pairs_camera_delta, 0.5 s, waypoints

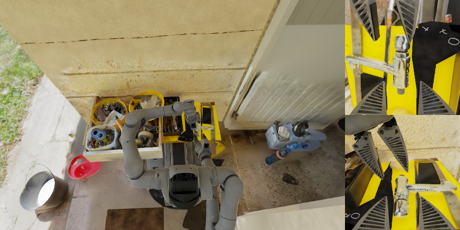R 200 154 1363, -6 -54 84, 100 1 8, 57. L 171 61 1398, 21 31 93, -97 17 16, 62. Camera 1314, -1 -52 -85

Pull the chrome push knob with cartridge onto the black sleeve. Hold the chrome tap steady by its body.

R: position x=-3 y=-1 z=+0 rotation rx=+0.2 ry=-0.2 rz=+0.3 grip=+1 | L: position x=+6 y=-5 z=+0 rotation rx=+0.9 ry=-0.6 rz=+2.1 grip=-1
